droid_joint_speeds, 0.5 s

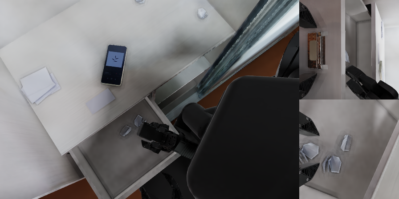R joints 14 -17 47 -124 -51 49 -66, 222 6 82, 48 10 -87, 21 -98 0, 56. L joints 47 31 -32 -82 -1 -46 25, 113 142 73, 89 -31 -33, -33 -94 0, 90. Camera 180 57 949, 13 -19 -97, -83 -56 0

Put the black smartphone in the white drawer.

[-0.56, -0.11, -0.44, -0.25, -0.95, 0.93, -0.05, 0.38, 0.00, 0.00, 0.00, 0.00, 0.00, 0.00, 0.00, 0.17]
